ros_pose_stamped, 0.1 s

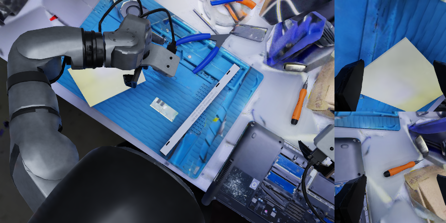R 320 -207 129, 38 57 -73, 92 -14 37, 79. L 244 185 33, -12 -1 -99, -96 -26 12, 78. Camera 104 9 752, 13 9 -99, 55 -83 0
right_pose: {position: {x: 0.3204, y: -0.2067, z: 0.1290}, orientation: {x: -0.664, y: -0.650, z: -0.361, w: 0.077}}
right_gripper: {position: 0.0793}
left_pose: {position: {x: 0.2437, y: 0.1853, z: 0.0335}, orientation: {x: 0.793, y: -0.606, z: -0.046, w: 0.039}}
left_gripper: {position: 0.0785}

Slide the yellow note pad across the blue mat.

right_pose: {position: {x: 0.3201, y: -0.2109, z: 0.1300}, orientation: {x: -0.670, y: -0.645, z: -0.361, w: 0.076}}
right_gripper: {position: 0.0795}
left_pose: {position: {x: 0.2563, y: 0.1964, z: 0.0359}, orientation: {x: 0.800, y: -0.599, z: -0.036, w: 0.009}}
left_gripper: {position: 0.0798}
